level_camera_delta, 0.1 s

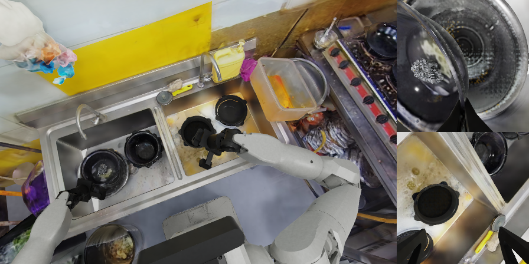R 12 878 228, -47 86 17, -81 -50 29, 79. L -533 1118 78, 0 93 36, -22 35 -91, 4. Camera 1312, 0 95 30, 100 0 0

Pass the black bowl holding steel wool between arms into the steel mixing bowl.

R500500500500500500501 L496507491497500500496
